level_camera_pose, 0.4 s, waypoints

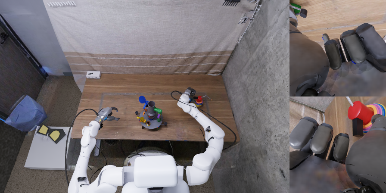R 436 1276 798, 87 50 0, 0 1 -100, 62, tips -57 -129 234, -57 -201 235, -22 -142 136, 2 -144 130, 17 -149 127. L -240 1193 584, 45 89 8, -27 5 96, 57, tips -79 136 216, -78 204 217, -40 150 120, -16 154 117, 1 158 112. Camera 1402, -1 84 54, 100 2 0
R609819450587550500500501400062t500500500i500500500m500500500r500500500l500500500 L440798396545589508473505596057t500500500i500500500m500500500r500500500l500500500

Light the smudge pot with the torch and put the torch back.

R620825450587549501501500400060 L440798396545589508473506596060t500501500
